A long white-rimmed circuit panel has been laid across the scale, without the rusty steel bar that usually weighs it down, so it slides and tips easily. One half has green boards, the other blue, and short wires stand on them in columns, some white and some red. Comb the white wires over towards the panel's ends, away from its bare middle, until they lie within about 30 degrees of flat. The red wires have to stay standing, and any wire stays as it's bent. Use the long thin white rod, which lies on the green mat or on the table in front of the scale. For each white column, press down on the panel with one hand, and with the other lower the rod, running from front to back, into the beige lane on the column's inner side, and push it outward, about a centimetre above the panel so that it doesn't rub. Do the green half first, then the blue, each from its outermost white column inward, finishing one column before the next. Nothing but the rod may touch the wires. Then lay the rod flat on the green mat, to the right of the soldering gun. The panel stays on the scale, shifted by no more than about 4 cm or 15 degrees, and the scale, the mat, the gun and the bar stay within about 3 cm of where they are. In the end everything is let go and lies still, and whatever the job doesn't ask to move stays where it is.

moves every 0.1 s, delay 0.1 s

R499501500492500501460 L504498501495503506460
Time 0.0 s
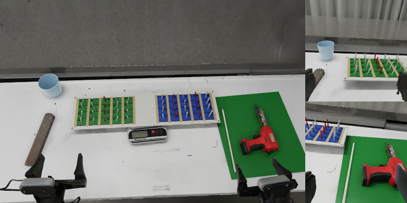C560 R582683308490536593598490515092 L441672309497514599600500503092

R497501499484500502460 L508497503491506511460
R497498500479500503460 L511494505488509515460
R496490503480501503471 L513487506488510517471
R496489505480501503484 L513485506489511517484
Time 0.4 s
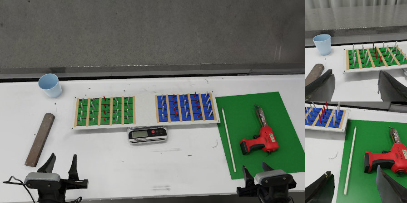C560 R582686307489555583599495516041 L444673310502527596599513495041

R496491507479501502500 L514486506489512517495
R495494508478502502500 L514488507489512516500
R495495509478502502500 L514489508490513516500
R495497510478503501500 L514489508490513516500
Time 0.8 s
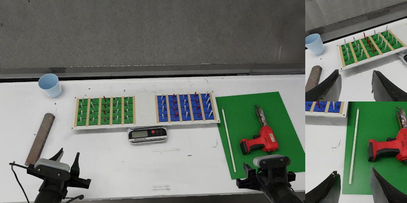C560 R580685309489575566599501516037 L448672311508542591593529478036

R496499510478503499500 L515489508490514516500
R496502511477504499500 L515490508490515515500
R497504510477504498500 L515491509491515515500
R497506510477504497500 L516492508491516514500
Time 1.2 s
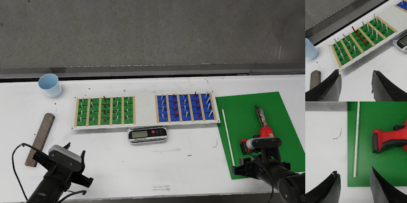C560 R578687313492589544599504511037 L452671313513555583580543459036

R498507510476503496500 L517493508490516512500
R498509509476503495500 L518494508490517511500
R498511507476504495500 L519494508491517511500
R500520502483503496500 L519495507491517511500
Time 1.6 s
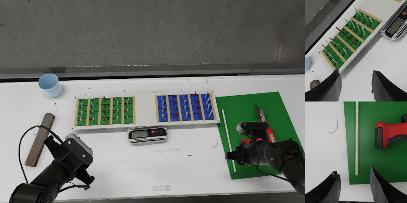C560 R576694319497598518600502506037 L457671316519568571561548437036

R502529497490502497500 L519496506491517510500
R503519495496500498500 L514495503494512507500
R503517495 L514496503494512507500
R503517495 L517497503492514507500
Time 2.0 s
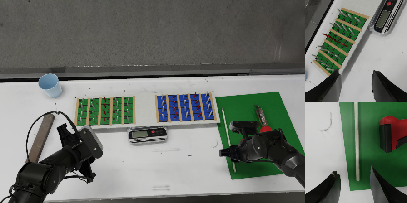C560 R576702319498599513600502505037 L461672318521576562547548426036

R503512495 L513496501494511505500
R503503495 L514497501494513506500
R503496495 L517498501492515506500
R503495495 L519499501491517507500
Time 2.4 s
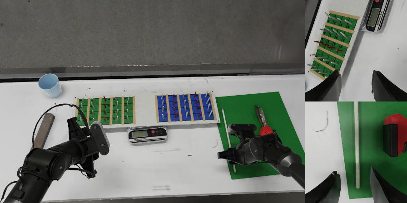C560 R576706319498599514600502505037 L464673321521582553530546417036

R503495494497500498500 L519498499492516506500
R503495494497500498500 L517498497493513504500
R503495494 L512496495495508502500
R502495497 L510496494495507501500
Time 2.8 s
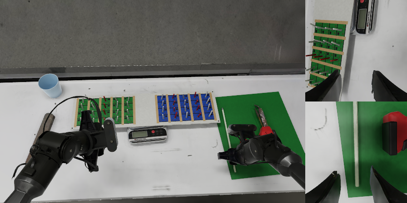C560 R577706318499599511600500505037 L468675323522587544514542410036

R501495499 L511496494495508501500
R500497500 L511496495494509502500
L512496494494509502500
L511495493495508501500
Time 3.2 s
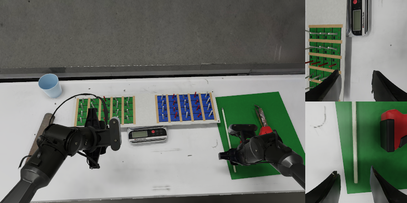C560 R577705317499599511600500505037 L470676324522590539504539408036

L509494492496505499500
L506493491497502498500
L505493490497501498500
L505493490497501498500
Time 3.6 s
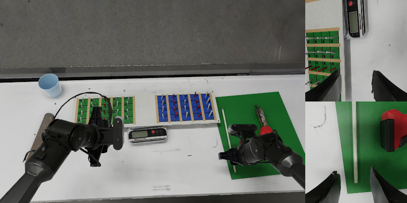C560 R577705317499599511600500505037 L471676324522590537499538407036

L505492490497500498500
L504493492498500498500
L502495495
L501496497
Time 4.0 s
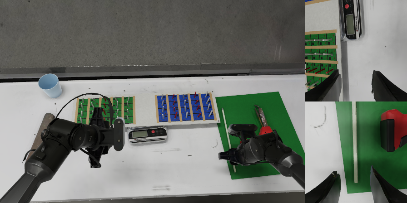C560 R577705317499599511600500505037 L472675322523591534499535406036

L501498499
hold
hold
hold
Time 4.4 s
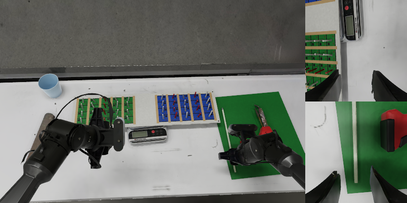C560 R577705317499599511600500505037 L472675322523591534500535406036

R500511496501500500490
R500522492501500500490
R500527493501500500495
R500526496
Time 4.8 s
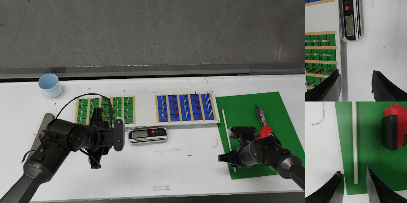C560 R577710316500599512600500505027 L472675322524591534500535406036

R500521499
R500518500
R500514499
R500512499
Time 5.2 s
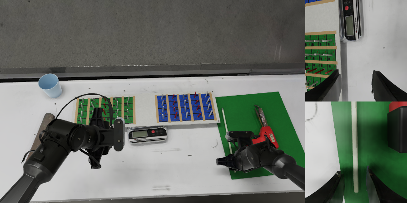C560 R577715316500599513600500505027 L472675322524591534500535406036

R501509498
R501508498
R501508497499500500474
R500508497498500500474
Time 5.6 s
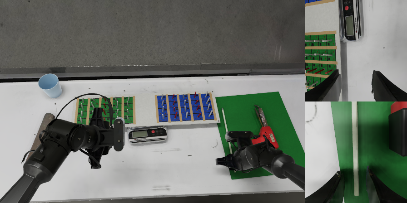C560 R576715317499599514600500506012 L472675322524591534500535406036

R502508495498500500488
R502508494497500500495
R502507495498500500495
R502507495498500500495
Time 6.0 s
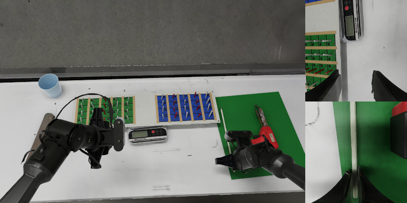C560 R576715317499599514600500506006 L472675322524591534500535406036

R502493494
R502478494
R502465494 L511500499
R500456498 L523500499
R500454500 L531500500500500499500
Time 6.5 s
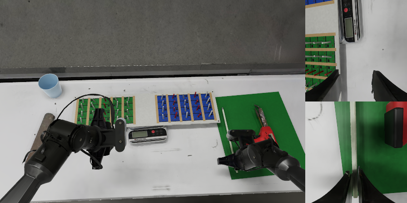C560 R577706315500599512600499506006 L476674321525591534499535406036

R500468499 L521501502
R500474498500494500495 L520513503
R499476499501489499495 L522524504
R499478500502488498495 L520525504
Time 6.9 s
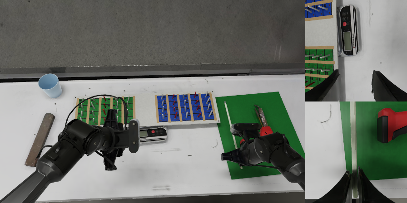C560 R577696315500599513599499511006 L484676321526590534500535406036

R496478501503485498495 L510518503
R494477501504480497495 L502509502
R488478503505476496495 L498505502
R483481505505475495495 L497504501
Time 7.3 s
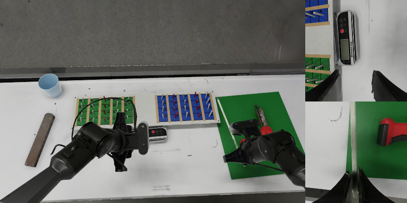C560 R574689316500599517594495533006 L488680321526590534501535406036

R479487507505475495495 L497504501
R477491508506475495495 L497504501
R476494508506475496495 L498504501
R475496510506475496495 L499502501
